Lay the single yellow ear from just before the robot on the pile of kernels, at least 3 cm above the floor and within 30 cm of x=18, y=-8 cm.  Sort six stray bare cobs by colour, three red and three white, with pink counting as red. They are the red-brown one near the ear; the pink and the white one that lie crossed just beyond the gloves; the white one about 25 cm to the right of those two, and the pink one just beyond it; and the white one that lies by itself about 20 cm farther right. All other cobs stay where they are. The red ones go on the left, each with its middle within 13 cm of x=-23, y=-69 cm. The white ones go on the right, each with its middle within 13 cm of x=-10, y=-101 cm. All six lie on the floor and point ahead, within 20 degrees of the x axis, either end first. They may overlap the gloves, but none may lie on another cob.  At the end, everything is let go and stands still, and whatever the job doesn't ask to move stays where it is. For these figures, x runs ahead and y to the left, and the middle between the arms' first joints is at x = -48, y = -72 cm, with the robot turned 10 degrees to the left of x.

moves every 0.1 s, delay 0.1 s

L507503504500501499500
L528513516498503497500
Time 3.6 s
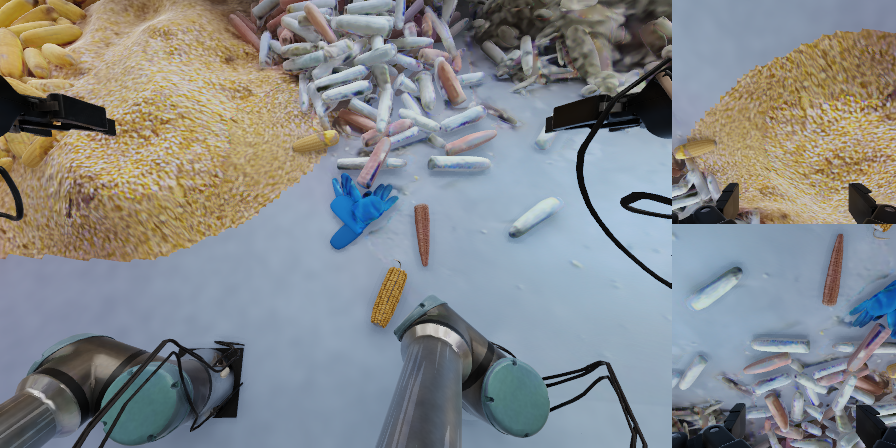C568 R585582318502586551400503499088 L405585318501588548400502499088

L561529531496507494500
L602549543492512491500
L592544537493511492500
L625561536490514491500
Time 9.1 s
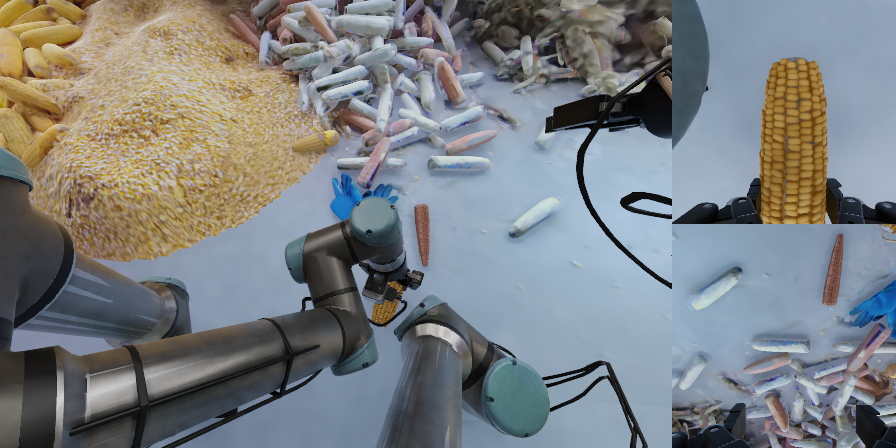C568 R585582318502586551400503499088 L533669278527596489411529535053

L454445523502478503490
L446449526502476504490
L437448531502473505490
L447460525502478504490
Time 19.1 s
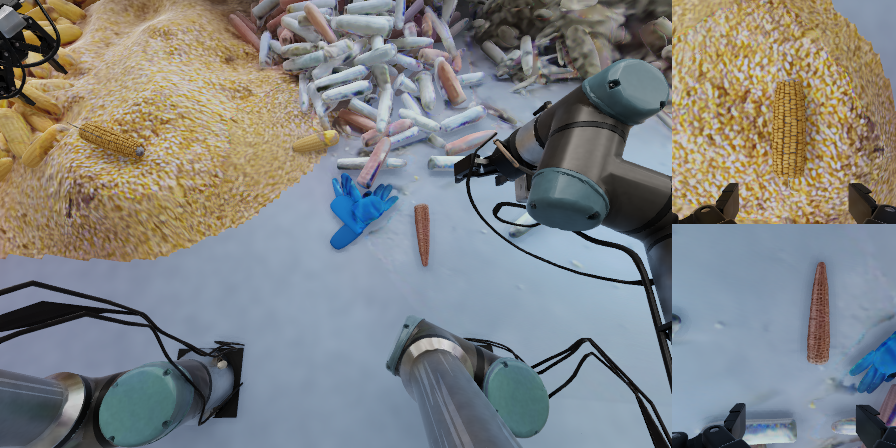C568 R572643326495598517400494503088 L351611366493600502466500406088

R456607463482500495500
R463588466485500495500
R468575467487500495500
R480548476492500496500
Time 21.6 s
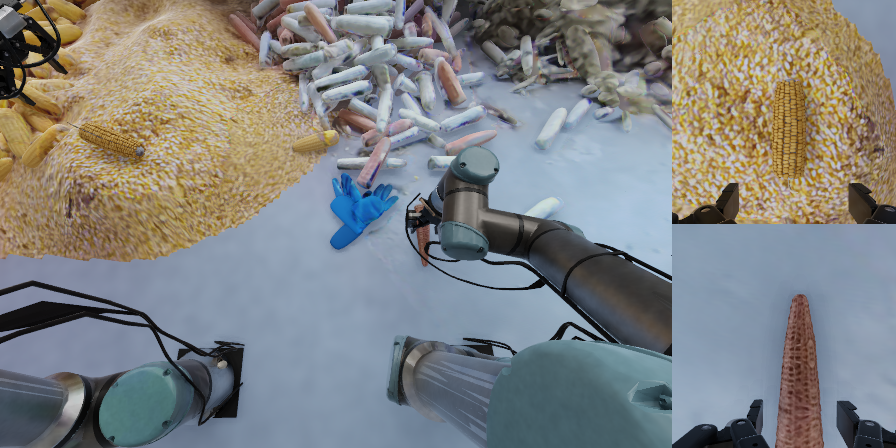C568 R560684315501600499400501503062 L351611366493600502466500406088

R500508500500500500460
R500506500500500500460
R500504500500500500460
R500502500
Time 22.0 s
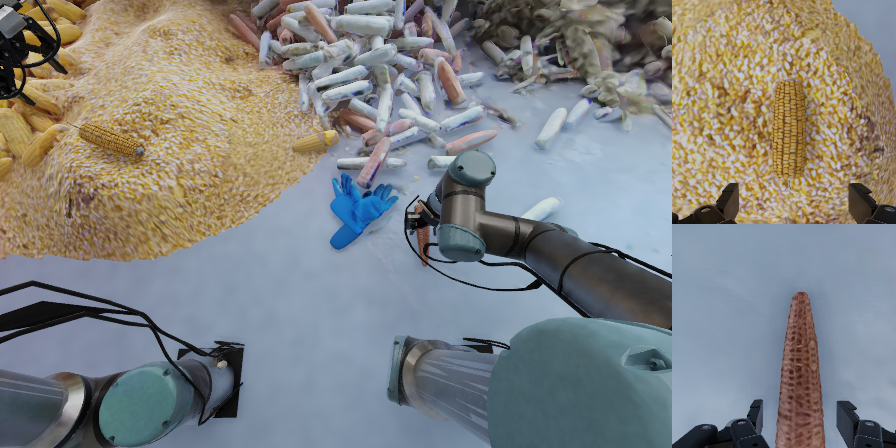C568 R560686315501600499400501503049 L351611366493600502466500406088

R500501500500500500460
R500500500500500500465
R500476498500500501466
R500455499500500500467
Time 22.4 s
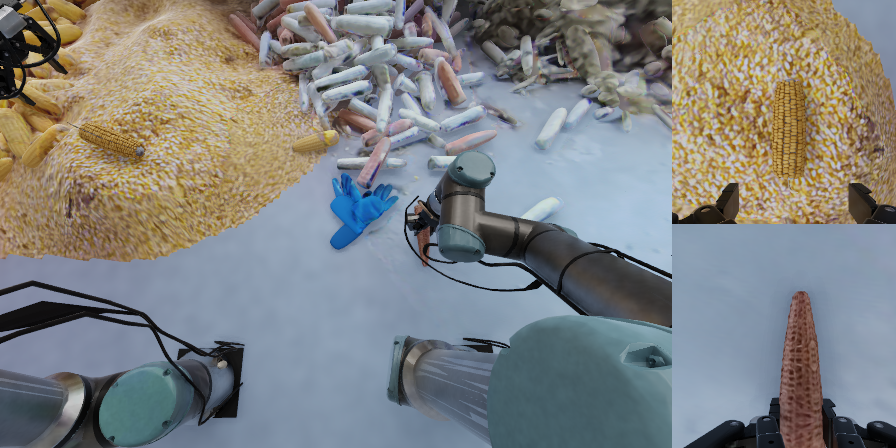C568 R560686315501600499400501503034 L351611366493600502466500406088

R489434495501508500467
R479421491501515500490
R460422484501515500490
R464440485501512500490
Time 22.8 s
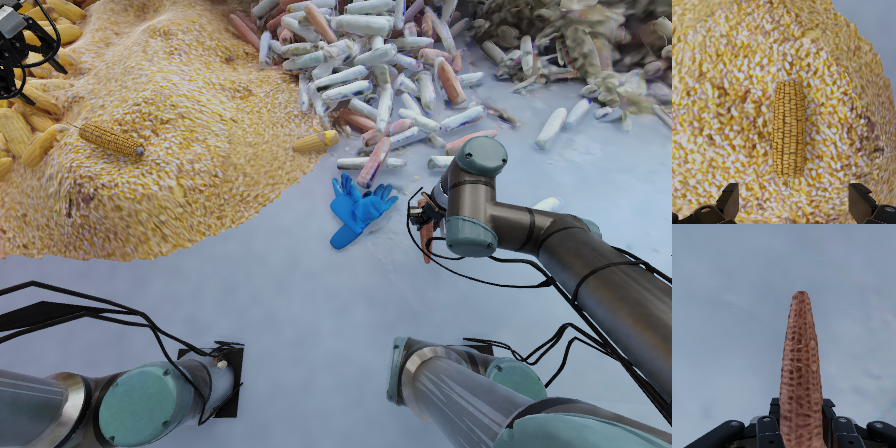C568 R557671314501600500401501510034 L351611366493600502466500406088

R453446480500508500490
R464463485500504500490
R474475489
R484485494
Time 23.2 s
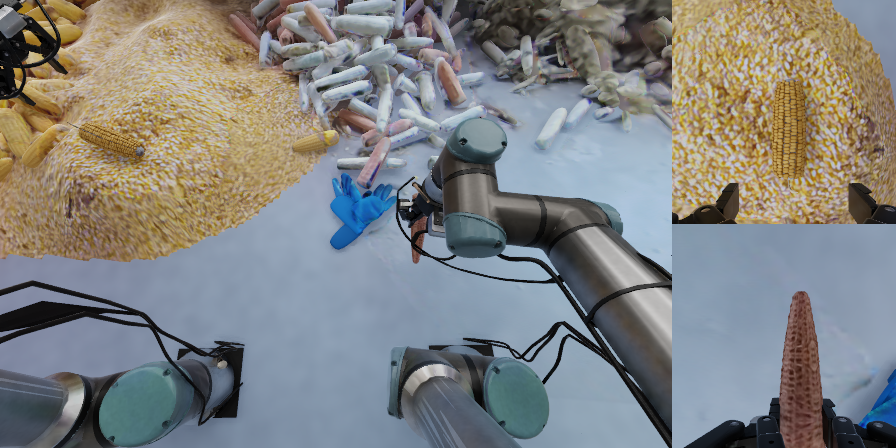C568 R547659310501600500401501517034 L351611366493600502466500406088

R492492497
R496495499
R498497500
R500498500
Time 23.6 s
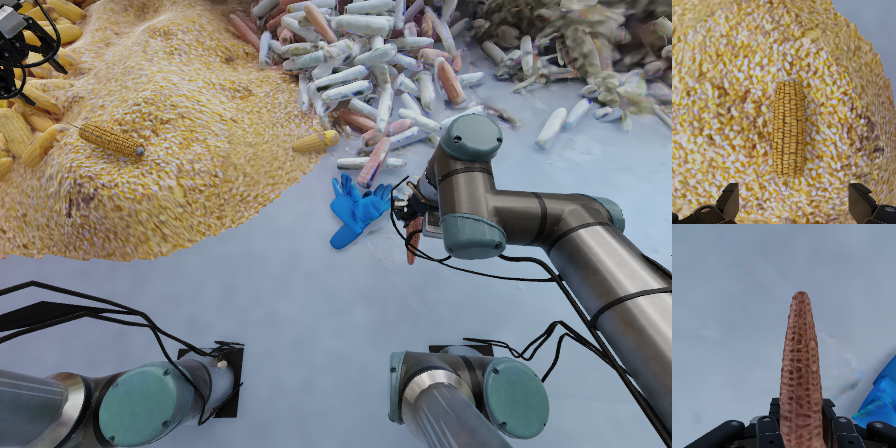C568 R545658309501600500401501517034 L351611366493600502466500406088

hold
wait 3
R495502501
R481506501
R458513501
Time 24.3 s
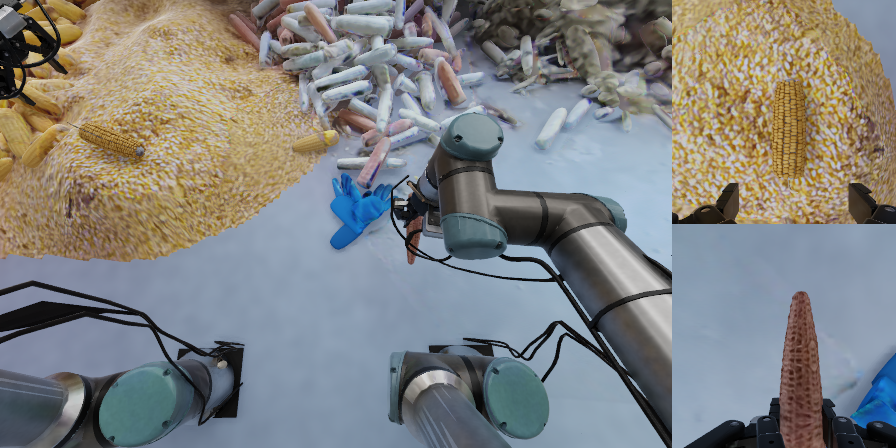C568 R544657309501600500401501517034 L351611366493600502466500406088

R432521498
R406529491
R385536479
R405530480
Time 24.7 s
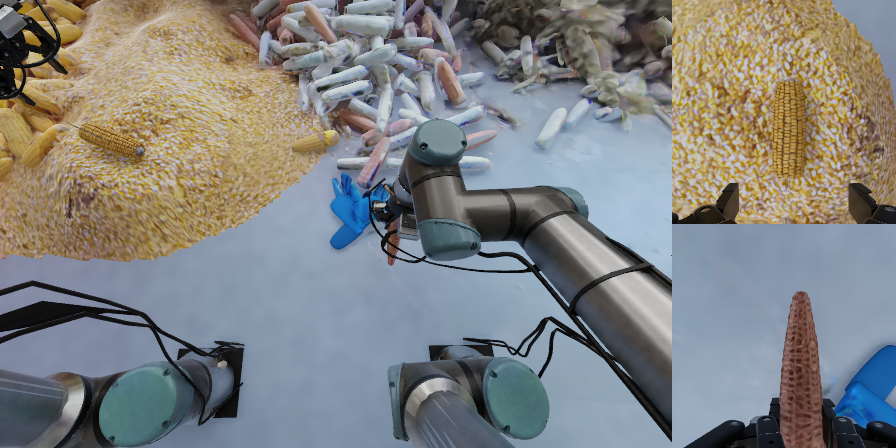C568 R528663309501600500401501517034 L351611366493600502466500406088

R397535467
R393538455
R388542442
R412534450
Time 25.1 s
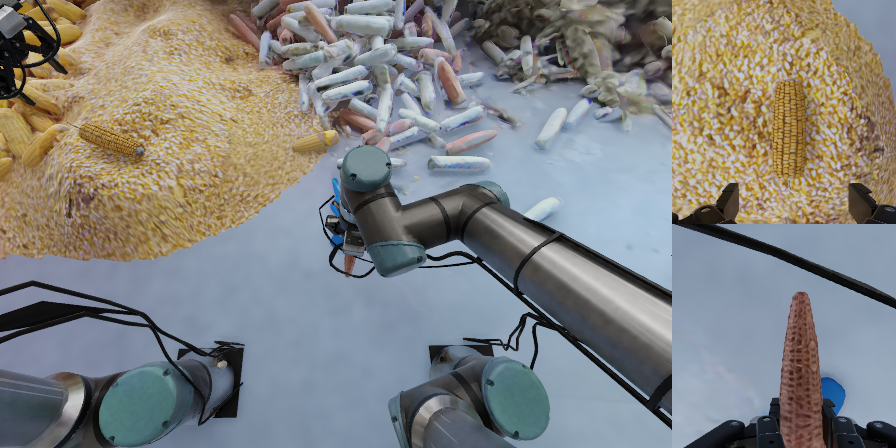C568 R502671301501600500401501517034 L351611366493600502466500406088

R418534445
R432530447
R445525454
R462518467
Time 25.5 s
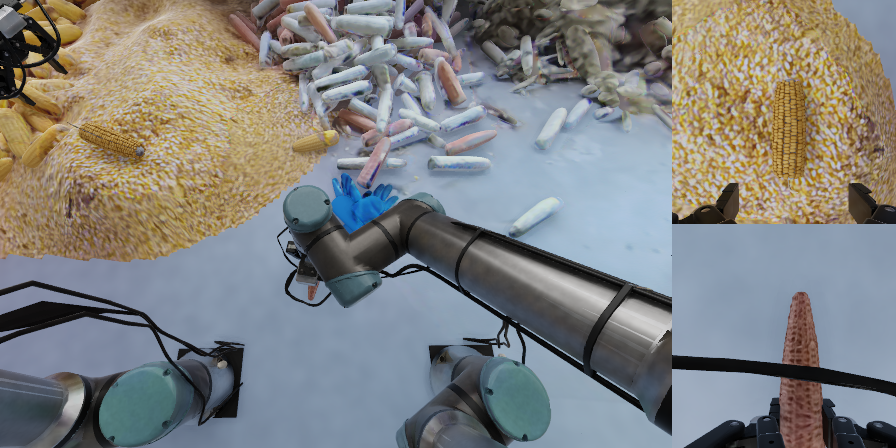C568 R483679288501600500401501517034 L351611366493600502466500406088

R477511479
R488506488
R494503494
R497502497
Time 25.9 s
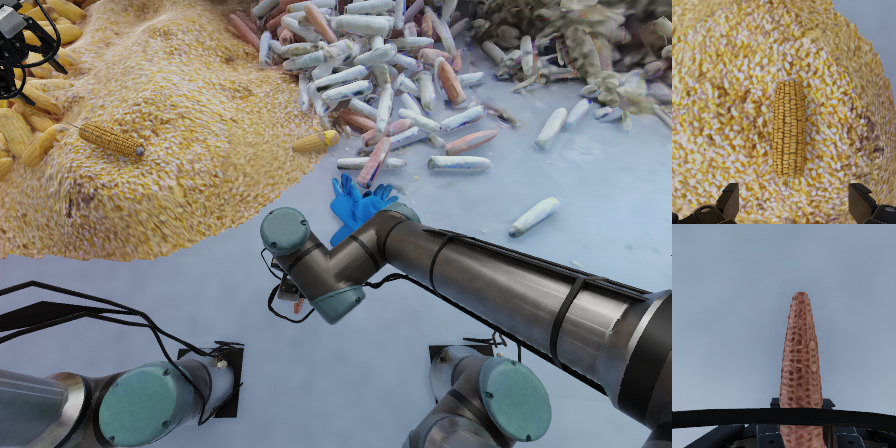C568 R478681284501600500401501517034 L351611366493600502466500406088

R498501498
hold
hold
hold
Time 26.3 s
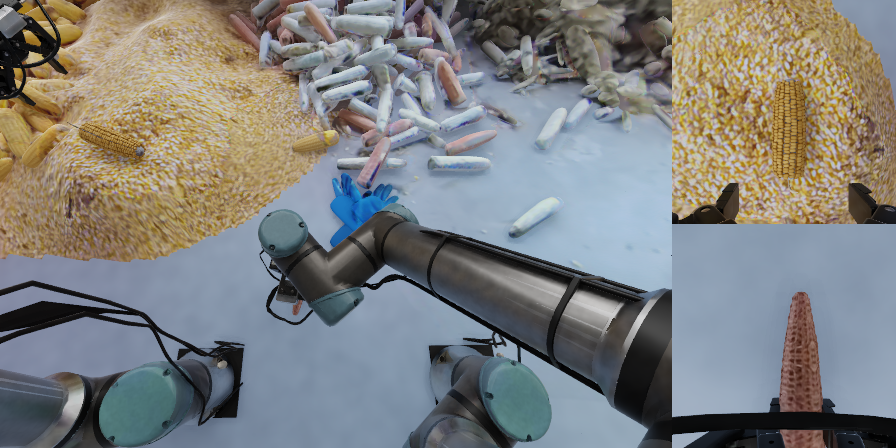C568 R477681283501600500401501517034 L351611366493600502466500406088

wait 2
R501506501500500501490
R501512501
R501514501
R501514500
R501512500
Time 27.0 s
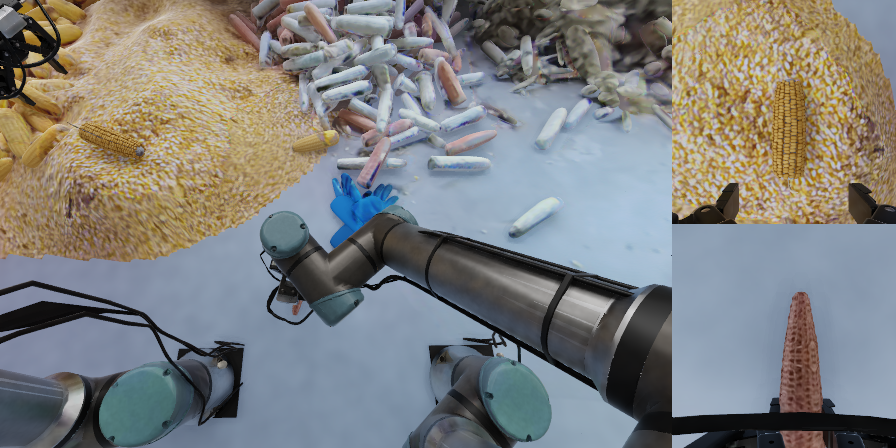C568 R477684283500600500401500517033 L351611366493600502466500406088

R501509500500500500520
R501507500500500500520
R501504500500500500520
R501503500500500500520
